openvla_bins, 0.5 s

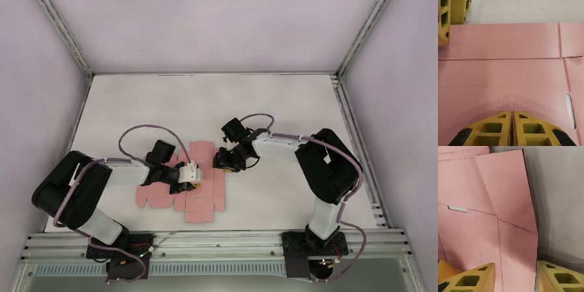R 7 80 911, -48 42 77, 88 24 42, 30. L -80 136 885, 73 34 60, -2 88 -48, 0. Camera 852, 0 -49 -87

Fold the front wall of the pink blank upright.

125 125 123 128 128 128 83 128 128 128 128 128 128 0
